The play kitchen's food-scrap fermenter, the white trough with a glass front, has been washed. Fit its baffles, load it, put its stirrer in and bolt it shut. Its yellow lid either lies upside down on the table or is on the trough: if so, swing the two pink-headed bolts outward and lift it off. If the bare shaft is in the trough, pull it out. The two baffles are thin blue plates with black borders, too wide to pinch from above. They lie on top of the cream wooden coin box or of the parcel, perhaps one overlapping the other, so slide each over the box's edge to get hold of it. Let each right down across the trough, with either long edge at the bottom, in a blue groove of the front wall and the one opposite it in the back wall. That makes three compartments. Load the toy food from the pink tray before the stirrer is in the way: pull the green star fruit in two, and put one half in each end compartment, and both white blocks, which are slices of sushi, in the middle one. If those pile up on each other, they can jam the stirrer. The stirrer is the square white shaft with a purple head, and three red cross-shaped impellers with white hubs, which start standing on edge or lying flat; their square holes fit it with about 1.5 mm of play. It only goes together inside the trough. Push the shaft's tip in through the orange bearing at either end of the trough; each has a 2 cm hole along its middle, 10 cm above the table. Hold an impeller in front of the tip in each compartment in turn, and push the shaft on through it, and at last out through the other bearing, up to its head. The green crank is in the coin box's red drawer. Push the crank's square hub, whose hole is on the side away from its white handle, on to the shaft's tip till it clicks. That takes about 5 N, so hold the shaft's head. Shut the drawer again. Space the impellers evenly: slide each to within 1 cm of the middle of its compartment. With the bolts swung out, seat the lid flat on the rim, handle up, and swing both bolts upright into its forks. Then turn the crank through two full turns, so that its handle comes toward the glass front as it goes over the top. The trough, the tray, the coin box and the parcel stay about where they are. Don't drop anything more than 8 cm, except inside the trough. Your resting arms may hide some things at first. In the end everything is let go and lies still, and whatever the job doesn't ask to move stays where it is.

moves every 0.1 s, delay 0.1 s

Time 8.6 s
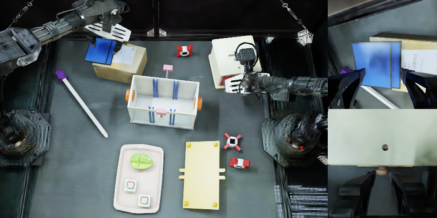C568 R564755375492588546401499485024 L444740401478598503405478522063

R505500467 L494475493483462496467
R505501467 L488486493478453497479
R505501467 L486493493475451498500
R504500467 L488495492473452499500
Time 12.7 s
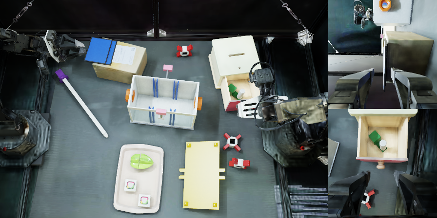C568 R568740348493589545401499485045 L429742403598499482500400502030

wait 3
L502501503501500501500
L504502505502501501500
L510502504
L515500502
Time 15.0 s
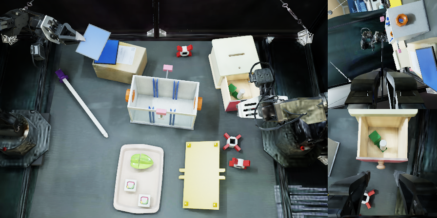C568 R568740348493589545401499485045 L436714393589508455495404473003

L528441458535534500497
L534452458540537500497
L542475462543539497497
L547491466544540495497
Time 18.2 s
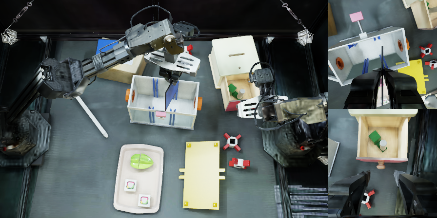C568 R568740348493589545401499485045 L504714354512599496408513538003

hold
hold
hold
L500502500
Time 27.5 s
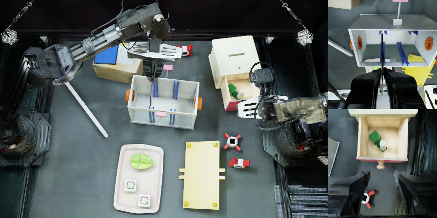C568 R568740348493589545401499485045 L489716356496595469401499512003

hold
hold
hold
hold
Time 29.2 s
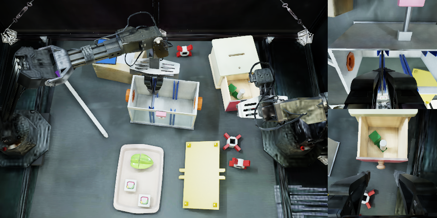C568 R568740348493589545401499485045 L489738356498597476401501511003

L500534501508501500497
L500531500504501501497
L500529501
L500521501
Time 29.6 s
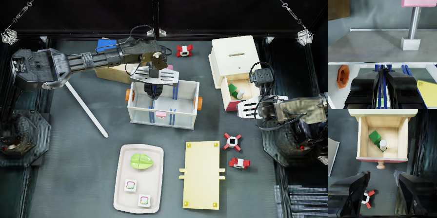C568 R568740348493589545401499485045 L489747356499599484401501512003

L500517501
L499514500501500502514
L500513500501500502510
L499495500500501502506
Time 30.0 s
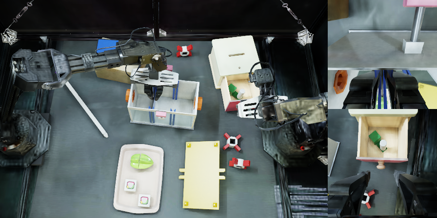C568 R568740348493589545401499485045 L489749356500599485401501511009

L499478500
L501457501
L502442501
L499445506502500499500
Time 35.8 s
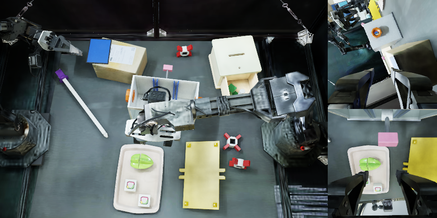C568 R490734311502600500401502510052 L426736396591514461500406467030

R483524433499498503500 L506521522471475495500
R483524432499498503500 L515515512480484496500
R484523437499498503500 L514510503488492497500
R485522440499498503500 L510507498491497498500
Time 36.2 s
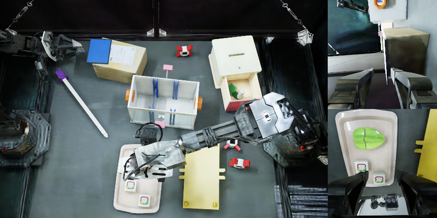C568 R485748288502600501400502508052 L427741404599502487501400493030

R488521460499499503500 L505506497493499499500
R492520477499499503500 L503507498494500499500
R493506492499500503500 L502506498494500499500
R494494497499501503500 L502506497494500499500
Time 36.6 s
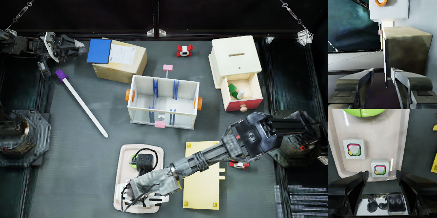C568 R483760275502600501400502506052 L428742404599501488501400496030

R496487497498501503500 L502504498496500499500
R496485498498501504500 L502502498
R496485498498500504500 L502501498
R497484499499501503500
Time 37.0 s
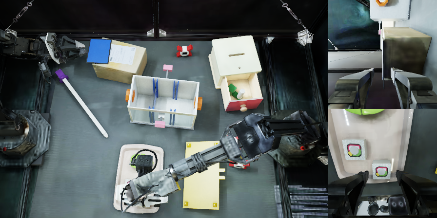C568 R482762275502600501400501506052 L429743404599500488500400499030

R499485499
R498487499
R498490498
R499495499
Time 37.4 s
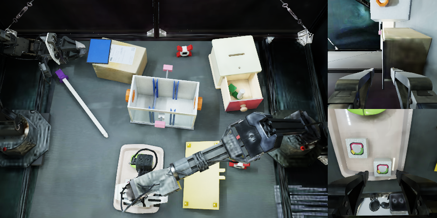C568 R482759275500600500400500507052 L429743404599500488500400500030

R500498500
hold
hold
hold
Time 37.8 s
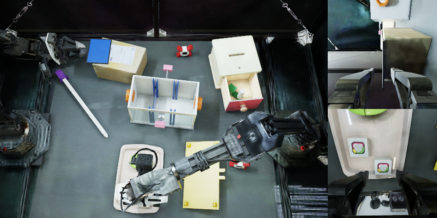C568 R481758275499600500400499507052 L429743404599500488500400500030

hold
L504500499500497500500
L509500497500495499500
L514500497501496500500
L518498498
L512497500
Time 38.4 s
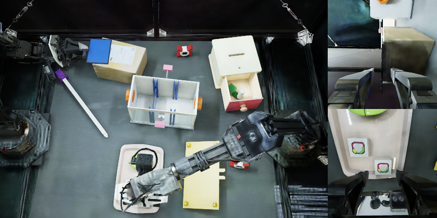C568 R481758275499600500400499507052 L432744403600499492499400502030

L505496500
L500496501502500500470
L499496502502500500470
L499496502503500500484
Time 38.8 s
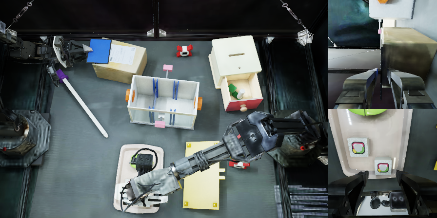C568 R481758275499600500400499507052 L435744402600499492499400502010

L499497501
L496483501503501500500
L493470501503502500500
L500464491512511500497
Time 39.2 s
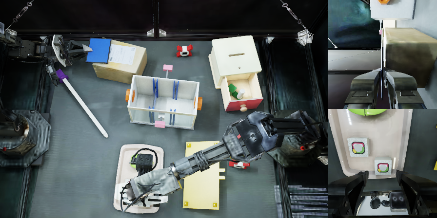C568 R481758275499600500400499507052 L434741402600500491500400500003

L508463482521521500497
L520465471530531500497
L528466464535538499498
L530468461537541498498
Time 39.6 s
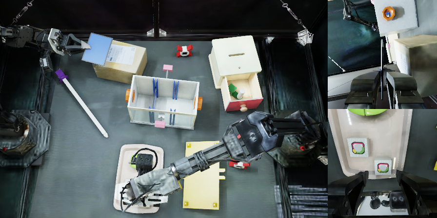C568 R481758275499600500400499507052 L438729395594506466497403475003

L530468461538542497498
L530467462539541496498
L530466462539541495498
L531467462539540493498
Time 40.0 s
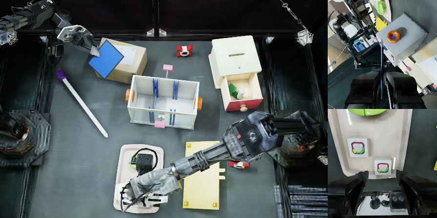C568 R481758275499600500400499507052 L448719381567528431473423442003

L533468463540540492498
L537473468540540491498
L540478471539540490498
L545487477538540488498
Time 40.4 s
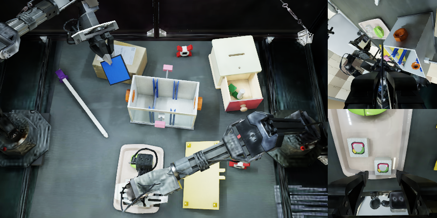C568 R481758275499600500400499507052 L460710368533559426436456436003

L549496481538540488498
L552503485537540487498
L555505486536540486498
L556506486535540486498
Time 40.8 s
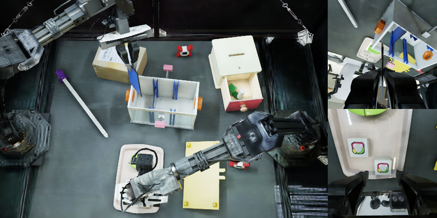C568 R481758275499600500400499507052 L476709360510585449407491465003

L557506486535540485498
L555504486534539485498
L554503487532537485498
L541506493524526488498
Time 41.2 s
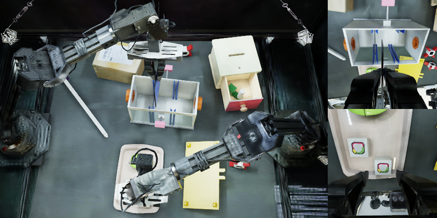C568 R481758275499600500400499507052 L494712355507598483402510516003

L529508496517517491498
L516504503509508494498
L508502506505503497498
L504501504
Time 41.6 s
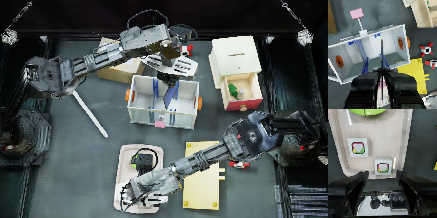C568 R481758275499600500400499507052 L503714352513599498408513538003

L504501503
L504501503
L503500503
L503498502
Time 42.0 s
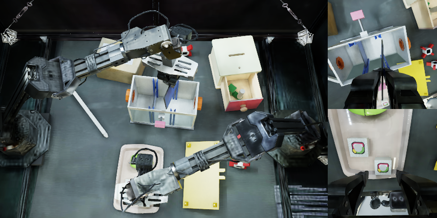C568 R481758275499600500400499507052 L503715353513599499408512538003

L503497502
L502498501
L501498500
L500498500
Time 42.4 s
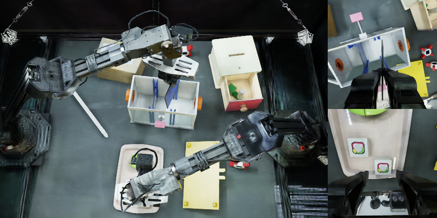C568 R481758275499600500400499507052 L504715353514599500409513538003

hold
L500498500
L500498500
hold
hold
L500498499
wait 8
L500500500499496500498
L500501500498492500498
L501502500498489500498
L500503502498489500498
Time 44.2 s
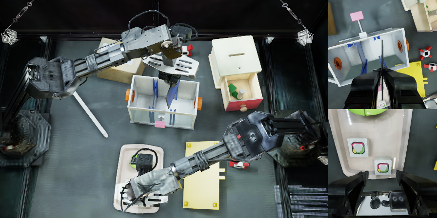C568 R481758275499600500400499507052 L504714353514599500407514534003

L499504502498489500498
L498503503499488500498
L498502503498488500498
L498502504498488500498
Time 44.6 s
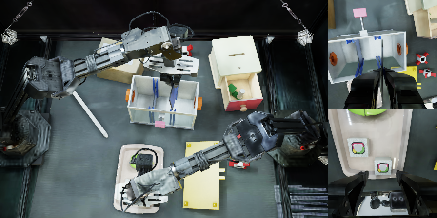C568 R481758275499600500400499507052 L505716353515599500403515521003

L497502503499492500498
L496501503500495501498
L496500503
L496500502
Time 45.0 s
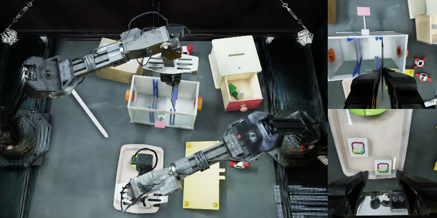C568 R481758275499600500400499507052 L505716354516599500402515513003

L497500502
L498500502
L498500501
L498500502
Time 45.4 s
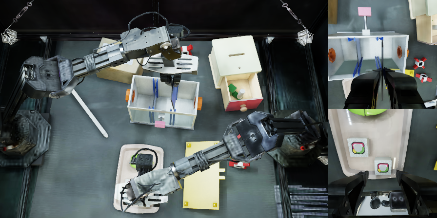C568 R481758275499600500400499507052 L505716354515599500402515512003

L498499502
hold
hold
hold
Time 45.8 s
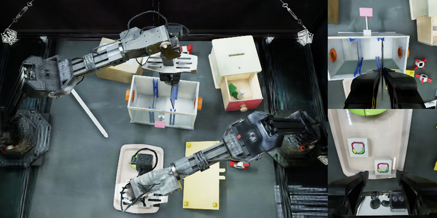C568 R481758275499600500400499507052 L504716354515599500402515512003

hold
R500509500 L501505499
R501516499 L501509500500500501498
R501523500 L502516500500501503498
R502526500500499499500 L503521499500501505498
R503522500 L504529499500501507498
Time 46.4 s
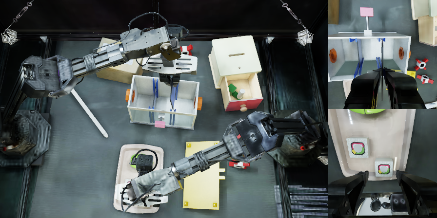C568 R481761275498600499400498507052 L504718354514599500402513511003

R504517501 L506534498501501507498
R504512501500500498476 L507535498501500507498
R503510501500500498476 L506538498501500509498
R502509501501500498486 L505544498501500507498
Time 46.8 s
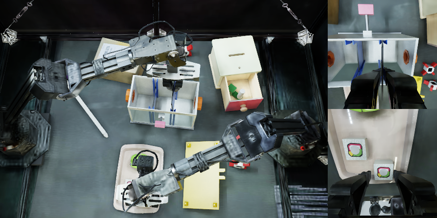C568 R481763275498600499400498507040 L505727354507600501401506512003

R503509500501499498493 L503550498500500504498
R502509500500499498493 L502554499
R502508501501499498493 L501553499
R502508500 L501541499
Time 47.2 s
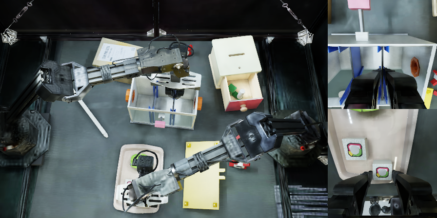C568 R481763274498600499400498507037 L506741354503600501401502512003

R502509501 L501533498
R502508501 L500523499
R502508501 L500516499
R502508501 L500512499500500502514
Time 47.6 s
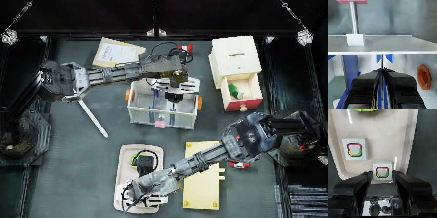C568 R481763274498600499400498507037 L506749354503600502401503512003

R502508500 L500511499500501502510
R502508500 L500492499500501502506
R502508500 L500475498
R501508501 L500452498
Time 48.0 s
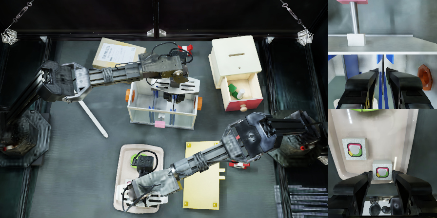C568 R481763274498600499400498507037 L506747354502600502401502512012

R502508501 L501440498
R502508501 L495438495501510499540
R502509500 L489439493501519499540
R501508501 L481457487503535498537
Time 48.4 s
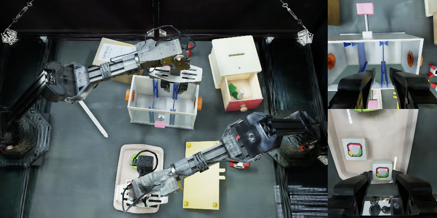C568 R481763274498600499400498507037 L505726354502600502402502518035

R502508500 L474475483504547497518
R502509501 L471491478505553495506
R502508501 L469499478505555495500
R502509501 L468507479506555496500
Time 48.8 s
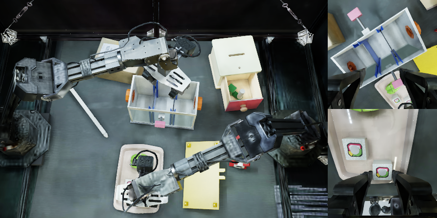C568 R481763274498600499400498507037 L495719349506600504428502569061

R502509501 L468510480507555496500
R502508501 L469511479508555496500
R502509500 L468512479508555497500
R502508501 L469512479509554497500
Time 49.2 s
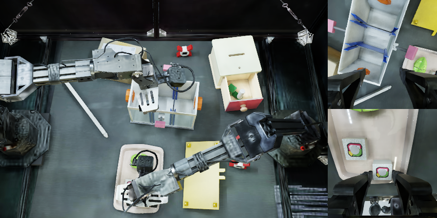C568 R481763274498600499400498507037 L483722343514599506491495599061

R502508501 L468513480509554498500
R502492502 L469513480510554498500
R502475502 L469514480510554498500
R502452506 L469515479511555498500
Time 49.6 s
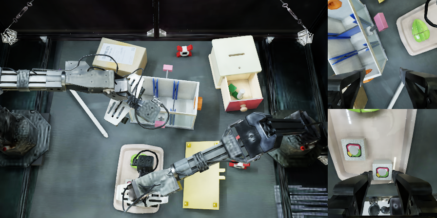C568 R482763275500600500400500507037 L472725337521598506556483581061

R499433510 L469516480511554498500
R498420517499501503490 L469517480512554498500
R499416525499502503490 L469517479513553499500
R502426539499502503490 L468517479514553499500
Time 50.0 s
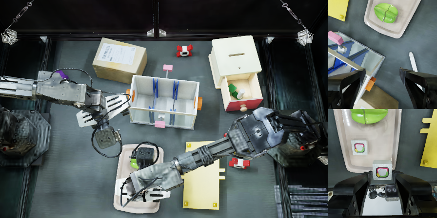C568 R484744278502600501400502506037 L461729332528596505593472522061

R506436550499502503490 L468518479514553499500
R509455564499502503490 L468519480515553499500
R513472573500503502490 L468519481515553499500
R515486577500503501490 L467520480516553499500
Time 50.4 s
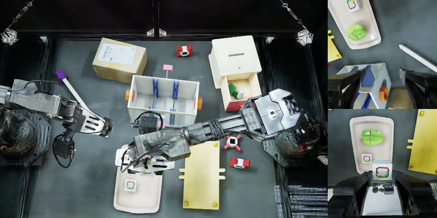C568 R486726296500600500400500507037 L450732325534594503584471453061

R516492577 L467520480517552499500
R516495577 L467520480517552498500
R517496576500503501490 L467520481518552498500
R516496571500503501490 L471519484516544499500
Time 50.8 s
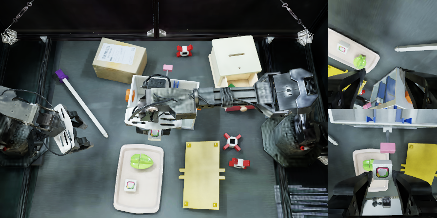C568 R491724323500600500400500509037 L439736319540592499533485407061

R515497565 L475518486514537500500
R511499550 L485514491508521502500
R508501538500502501490 L492512495504509503500
R505514524 L496510498502503504500
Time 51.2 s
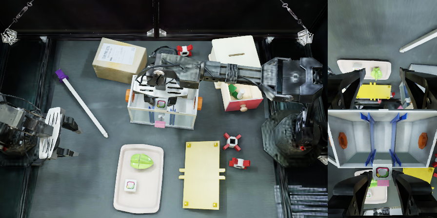C568 R495725344500600500401500512037 L433738314543590496495498400061

R504527516 L498509499501502504500
R502537509 L498510499501501504500
R501541505 L498509499501501504500
R500542503 L498508499501500504500
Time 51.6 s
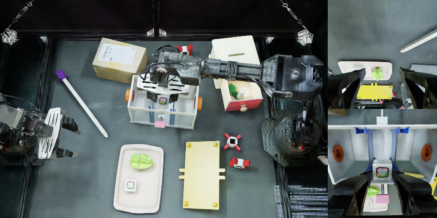C568 R496734349499600500401499512037 L432739314543590496493499400061

R501543502 L499505499
R501528502 L499502500
R501515502 L500501500
R501508502
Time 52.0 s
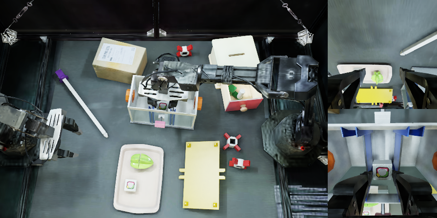C568 R496744349498600500401498512037 L432741314540592497493499400061

R501506502
R501506502
R501506502
R501504502
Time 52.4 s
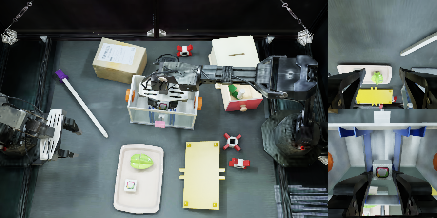C568 R496745349499600500401499512037 L432741314540592497493499400061

R500503501
hold
hold
R500500500500500500514
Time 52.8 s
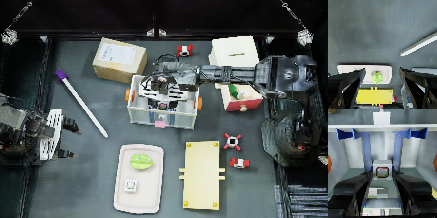C568 R497746349499600500401499512037 L432741314540592497493499400061

R500500500500500500509
R500500500500500500505
hold
R501483500
